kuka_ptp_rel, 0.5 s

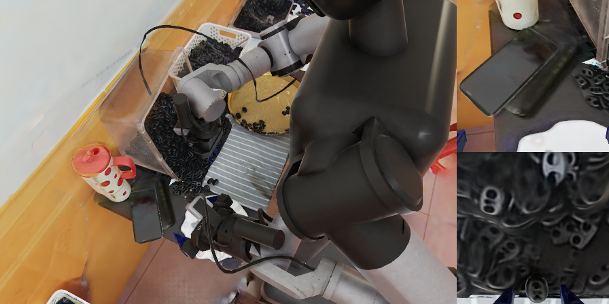R joints -53 -17 55 -82 -46 92 -26, 310 -21 14, 0 0 -100, 0 -100 0, 35. L joints 48 17 -12 -141 10 28 94, 258 217 117, 83 -12 -54, -17 -99 -3, 103. Camera 59 419 879, 21 -47 -86, -91 -41 0

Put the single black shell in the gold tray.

R: PTP_REL {A1 -0.38, A2 -0.65, A3 -0.82, A4 -2.48, A5 -0.67, A6 2.24, A7 1.00}
R: GRIP(0.0)
